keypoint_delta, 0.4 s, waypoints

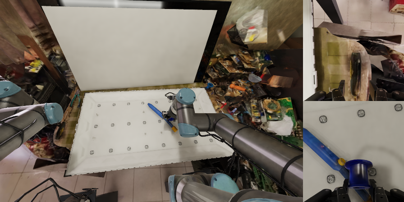R 172 691 344, 1 99 14, 100 0 -5, 40. L -501 672 274, 0 100 0, -100 0 -7, 48. Camera 751, 6 82 57, 100 -7 0

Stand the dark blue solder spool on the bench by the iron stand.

R500468501540501499460501503 L500500500505500500496500500
